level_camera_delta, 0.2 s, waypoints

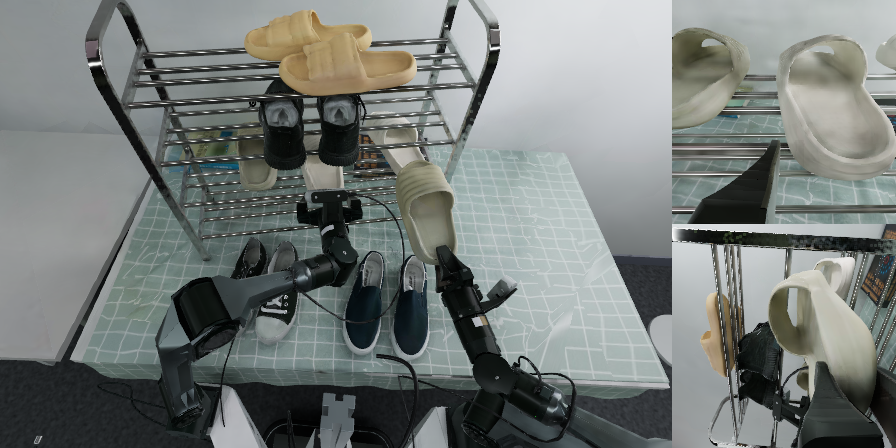R 226 609 353, -24 -4 97, 7 100 6, 27. L -4 663 541, -12 27 96, 99 2 12, 95. Camera 907, 2 82 57, 100 -3 0

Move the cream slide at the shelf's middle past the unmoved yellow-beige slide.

R504504500500502500474 L501505531501503498501
